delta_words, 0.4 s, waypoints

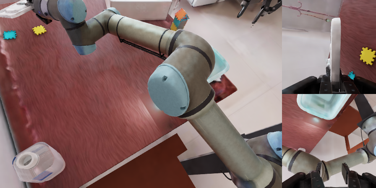R 383 284 444, -38 64 -67, 87 -1 -50, 42. L -361 513 624, -72 46 52, 38 89 -26, 13. Camera 686, 16 88 46, 98 -17 0

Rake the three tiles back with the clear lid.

R right 0 tipaway 1 close 1 L left 22 down 27 near 7 tipaway 2 tipleft 3 close 13
